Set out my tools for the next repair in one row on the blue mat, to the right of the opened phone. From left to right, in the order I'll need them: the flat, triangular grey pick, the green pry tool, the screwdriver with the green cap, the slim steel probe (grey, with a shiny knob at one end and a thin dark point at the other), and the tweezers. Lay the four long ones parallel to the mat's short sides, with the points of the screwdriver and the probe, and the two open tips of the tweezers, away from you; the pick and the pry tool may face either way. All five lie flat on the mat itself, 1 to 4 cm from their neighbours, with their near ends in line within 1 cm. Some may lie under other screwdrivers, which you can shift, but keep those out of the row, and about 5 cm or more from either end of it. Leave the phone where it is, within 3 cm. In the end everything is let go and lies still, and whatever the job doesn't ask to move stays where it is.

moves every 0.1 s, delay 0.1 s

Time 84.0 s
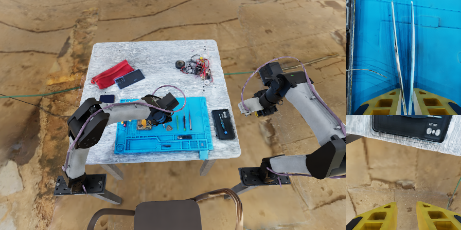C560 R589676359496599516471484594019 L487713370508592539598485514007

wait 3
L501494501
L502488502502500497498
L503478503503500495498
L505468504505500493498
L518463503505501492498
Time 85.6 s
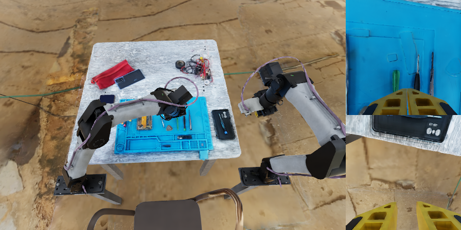C560 R589676359496599516471484594019 L507701373521588543596473509000

L536500492498501497500
L544502494499501496500
L533504492498501498500
L529511490498502499500
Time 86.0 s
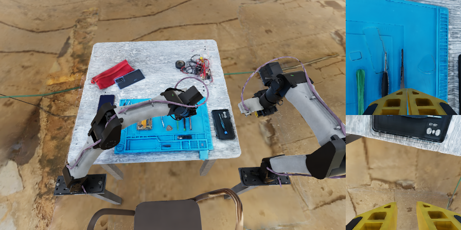C560 R589676359496599516471484594019 L520700372526587542595468506000

L526514491498501499500
L529515493499501498500
L526516493
L519512492498501499500
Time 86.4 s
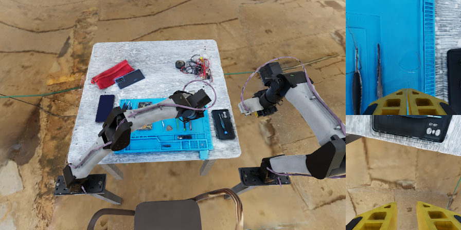C560 R589676359496599516471484594019 L528704371529586541594466505000

L511511492
L503511493498500501500
L501511494
L501514495498499502500
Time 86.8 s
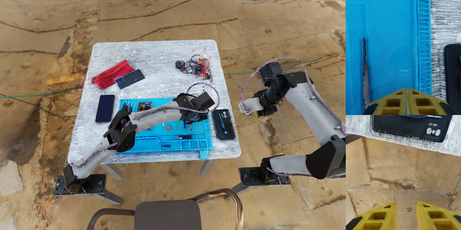C560 R589676359496599516471484594019 L532706370530587540594466504000

L500517495498499503500
L500518495498499503500
L500513495
L501507496
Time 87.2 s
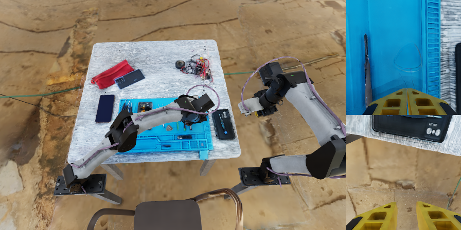C560 R589676359496599516471484594019 L531711370527588539595469505000

L501506496499500501500
L502506496
L502506496
L502505495
L502503495
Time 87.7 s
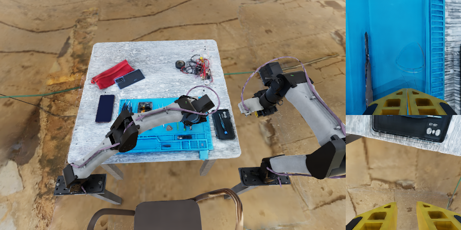C560 R589676359496599516471484594019 L531712370527588539595469505000

L502502496
L502502496
L502502496
L501501497
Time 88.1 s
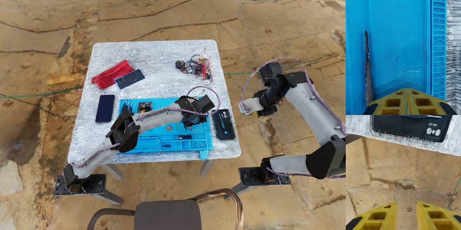C560 R589676359496599516471484594019 L531712369526589538595470505000

hold
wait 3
L500494502501499499500
L501488502501499498500
L502478503502499496500
